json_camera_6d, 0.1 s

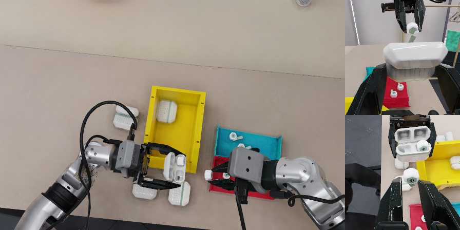R 77 110 811, -78 8 62, 18 -92 35, 16. L 9 104 853, 98 13 -17, -17 94 -29, 53. Camera 1005, 0 -29 -96
{"right": {"position": [0.077, 0.110, 0.811], "rotation": [-0.596, -0.381, -0.707, 0.176, -0.921, 0.348], "gripper": 0.016}, "left": {"position": [0.009, 0.104, 0.853], "rotation": [-0.117, -0.316, -0.942, -0.175, 0.940, -0.294], "gripper": 0.053}}

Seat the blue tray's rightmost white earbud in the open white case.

{"right": {"position": [0.050, 0.118, 0.795], "rotation": [-0.485, -0.431, -0.761, 0.200, -0.902, 0.383], "gripper": 0.009}, "left": {"position": [0.009, 0.104, 0.853], "rotation": [-0.117, -0.316, -0.942, -0.174, 0.940, -0.294], "gripper": 0.046}}
